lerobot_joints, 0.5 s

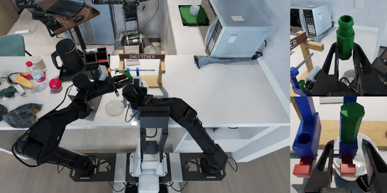R joints 57 136 -96 -8 -54 26, 411 60 145, 94 -1 -34, -1 -100 1, 36. L joints -24 81 -44 -48 -45 -4, 272 92 372, 38 -92 11, -92 -38 -2, 18. Camera -172 32 904, 55 -2 -84, -1 -100 1
{"right_j1.pos": 56.6, "right_j2.pos": 135.9, "right_j3.pos": -96.1, "right_j4.pos": -7.9, "right_j5.pos": -54.1, "right_j6.pos": 25.5, "right_grip.pos": 35, "left_j1.pos": -23.7, "left_j2.pos": 81.2, "left_j3.pos": -43.7, "left_j4.pos": -48.3, "left_j5.pos": -44.6, "left_j6.pos": -4.5, "left_grip.pos": 18}

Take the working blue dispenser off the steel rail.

{"right_j1.pos": 56.5, "right_j2.pos": 136.4, "right_j3.pos": -97.7, "right_j4.pos": -7.0, "right_j5.pos": -54.1, "right_j6.pos": 25.5, "right_grip.pos": 0, "left_j1.pos": -23.7, "left_j2.pos": 81.2, "left_j3.pos": -43.7, "left_j4.pos": -48.3, "left_j5.pos": -44.6, "left_j6.pos": -4.5, "left_grip.pos": 0}
